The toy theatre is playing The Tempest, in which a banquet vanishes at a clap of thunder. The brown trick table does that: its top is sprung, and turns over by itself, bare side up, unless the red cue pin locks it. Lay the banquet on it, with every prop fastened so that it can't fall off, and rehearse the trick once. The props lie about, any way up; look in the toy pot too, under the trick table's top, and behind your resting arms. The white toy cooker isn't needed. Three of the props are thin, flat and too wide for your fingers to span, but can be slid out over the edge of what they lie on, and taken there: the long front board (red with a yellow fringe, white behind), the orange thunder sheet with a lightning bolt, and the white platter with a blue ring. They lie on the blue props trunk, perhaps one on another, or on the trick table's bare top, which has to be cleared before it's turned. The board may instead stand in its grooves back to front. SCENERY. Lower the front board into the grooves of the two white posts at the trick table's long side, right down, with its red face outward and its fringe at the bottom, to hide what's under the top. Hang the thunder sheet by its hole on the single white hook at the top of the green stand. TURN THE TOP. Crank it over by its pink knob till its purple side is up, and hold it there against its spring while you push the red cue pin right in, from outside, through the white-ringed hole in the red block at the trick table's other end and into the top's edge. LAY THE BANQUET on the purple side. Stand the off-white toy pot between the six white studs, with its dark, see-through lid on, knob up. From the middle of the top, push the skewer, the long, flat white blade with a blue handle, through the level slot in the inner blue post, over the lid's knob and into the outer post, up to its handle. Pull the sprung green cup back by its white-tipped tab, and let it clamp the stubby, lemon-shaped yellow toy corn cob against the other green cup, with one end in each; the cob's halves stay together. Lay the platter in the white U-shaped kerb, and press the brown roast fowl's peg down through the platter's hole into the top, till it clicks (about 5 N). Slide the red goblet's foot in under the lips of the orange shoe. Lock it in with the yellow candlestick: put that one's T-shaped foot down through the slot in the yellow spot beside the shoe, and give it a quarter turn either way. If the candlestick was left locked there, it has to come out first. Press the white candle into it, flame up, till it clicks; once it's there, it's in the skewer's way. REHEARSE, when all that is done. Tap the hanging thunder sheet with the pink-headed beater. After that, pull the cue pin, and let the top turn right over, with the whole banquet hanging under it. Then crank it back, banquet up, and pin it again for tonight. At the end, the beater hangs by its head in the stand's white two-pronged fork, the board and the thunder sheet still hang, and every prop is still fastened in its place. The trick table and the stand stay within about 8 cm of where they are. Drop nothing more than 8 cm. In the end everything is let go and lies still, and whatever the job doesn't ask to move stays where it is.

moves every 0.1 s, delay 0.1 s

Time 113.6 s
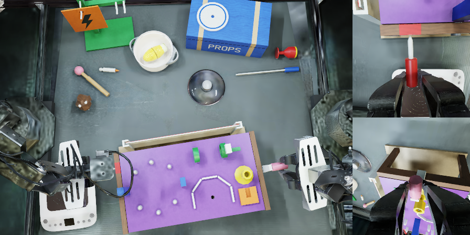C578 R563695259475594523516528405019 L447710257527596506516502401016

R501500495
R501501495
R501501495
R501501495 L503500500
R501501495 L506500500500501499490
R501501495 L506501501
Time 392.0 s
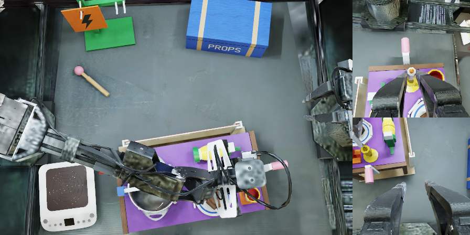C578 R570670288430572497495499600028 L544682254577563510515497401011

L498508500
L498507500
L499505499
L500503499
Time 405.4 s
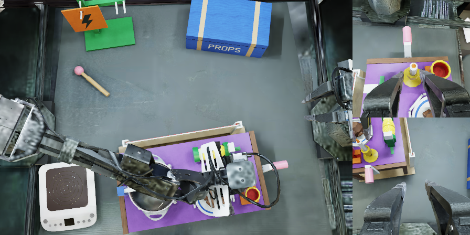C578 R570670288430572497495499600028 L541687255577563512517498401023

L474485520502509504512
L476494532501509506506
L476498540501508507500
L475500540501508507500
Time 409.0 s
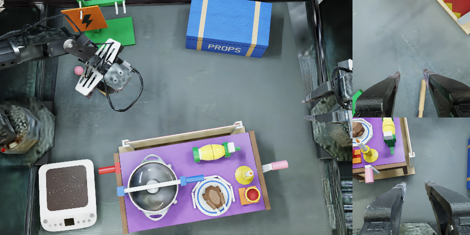C578 R570670288430572497495499600028 L462709316535592484446506416035

L473518508498502505500
L472518507498502505500
L468520507498503505500
L465522510498503506500
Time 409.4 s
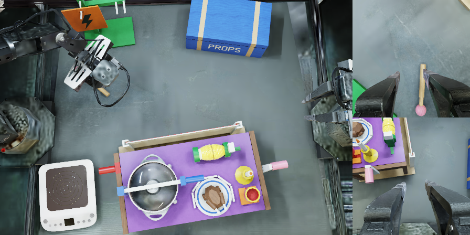C578 R570670288430572497495499600028 L453714321530594484441505419035

L473518506498502505500
L477517503498501504500
L478517500497502504500
L478517500497501504500
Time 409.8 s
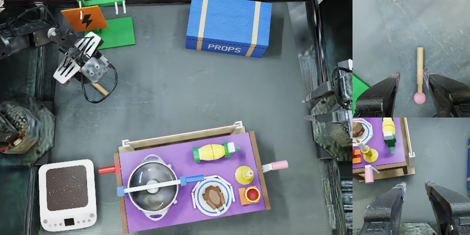C578 R570670288430572497495499600028 L445718325527595485438505422035

L480516500497500504500
L484514499497500504500
L486513497496500504500
L487513496496501503500
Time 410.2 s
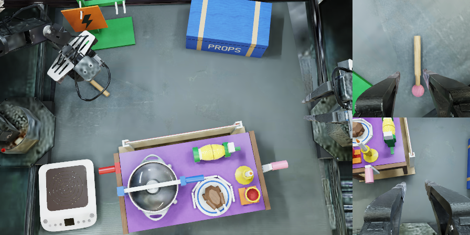C578 R570670288430572497495499600028 L440720327525596485437504423035

L488512496497500503500
L488512495497500503500
L488512495497500503500
L490510495496499503500
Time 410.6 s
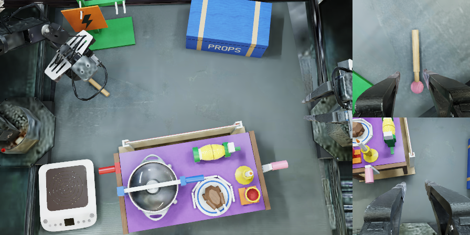C578 R570670288430572497495499600028 L437721328523596485435504424035

L492510494496499503500
L495509493496499502500
L496508493496499502500
L495508492496499502500
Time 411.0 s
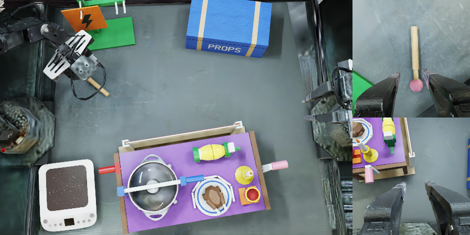C578 R570670288430572497495499600028 L436722329523596485435503424035

L495507492496499502500
L496505494497499501500
L498503497
L499502498
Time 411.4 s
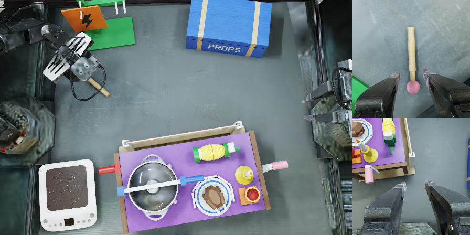C578 R570670288430572497495499600028 L436723327522596483436501423035

hold
hold
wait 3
L501509498
L503516497
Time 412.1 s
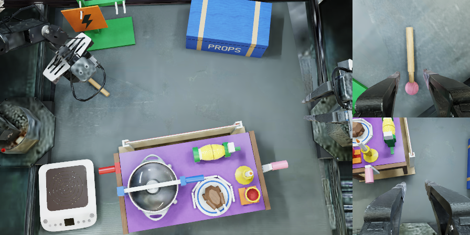C578 R570670288430572497495499600028 L435724327522596482436500423035

L504518496
L504516496
L504513496
L504510497
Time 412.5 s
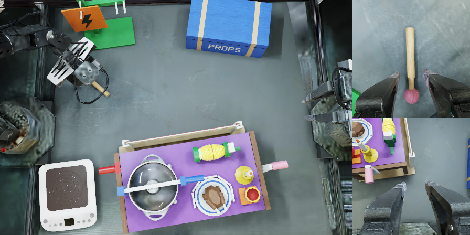C578 R570670288430572497495499600028 L436730326522596482437500423035

L504509497
L503506497
L503506497
L503507496
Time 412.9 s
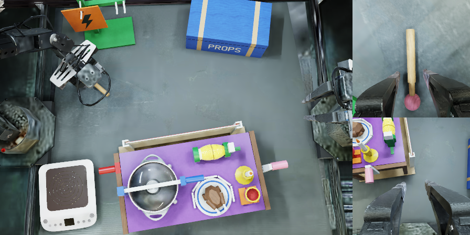C578 R570670288430572497495499600028 L436733326522596482437500423035

L503508497
L503506497
L502503498
L502501497
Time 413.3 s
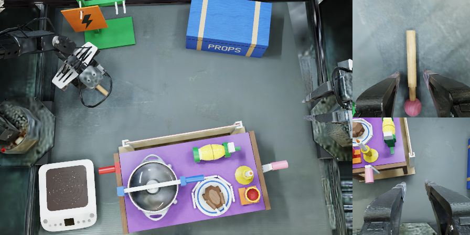C578 R570670288430572497495499600028 L437735326522596482437500423035

L501500497
L501500497
hold
hold
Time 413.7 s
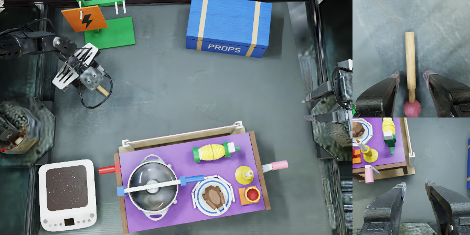C578 R570670288430572497495499600028 L437735325522596482436500423035

hold
hold
L500500500501501500466
L500499501501501500466
L500499501501500500480
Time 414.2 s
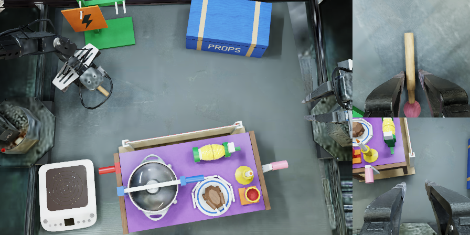C578 R570670288430572497495499600028 L437735325521596482436500424016

L500499501500500500489
L500499500500500500489
L500500501500500500489
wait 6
L501485501
L501470500
L503470505506502503490
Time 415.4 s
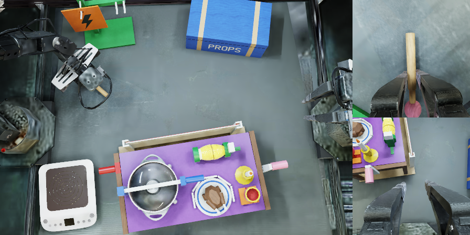C578 R570670288430572497495499600028 L437732324521596481435499424012

L504478509512504507490
L507487510516506510490
L508491511518507511490
L508492514520508511490
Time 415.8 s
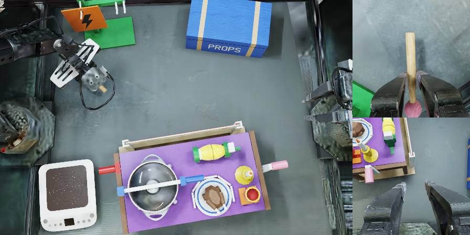C578 R570670288430572497495499600028 L437726327510599493433502425012

L508492514520508512490
L508492515520508512490
L508493514519508513490
L508493515519508513490
